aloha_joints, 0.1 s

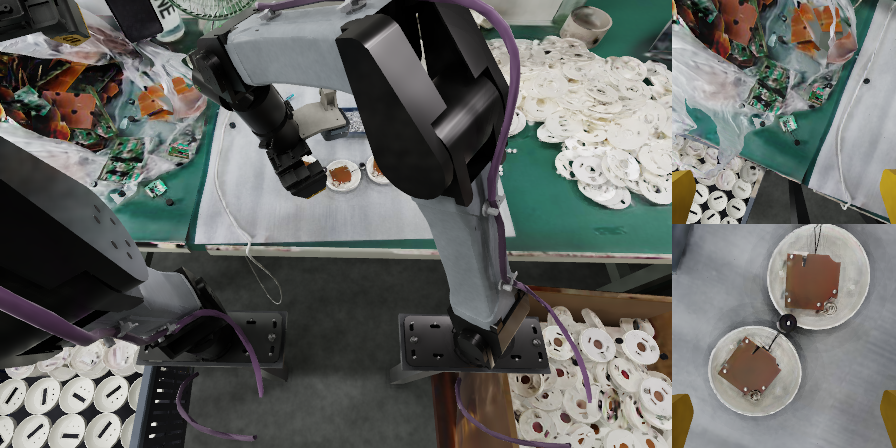R joints 50 122 96 -70 16 115, 280 73 273, 15 -26 -95, -90 -44 -2, 93. L joints 37 77 97 -82 7 11, 237 343 523, 44 18 -88, 40 -92 1, 93. Camera -85 9 768, 45 1 -89, 2 -100 0
[0.639, 1.346, 1.696, -1.436, 0.120, 0.197, 1.00, 0.877, 2.130, 1.672, -1.221, 0.286, 2.005, 0.99]

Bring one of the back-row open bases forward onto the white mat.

[0.639, 1.346, 1.696, -1.436, 0.120, 0.197, 1.00, 0.870, 2.210, 1.789, -1.300, 0.315, 1.984, 1.00]
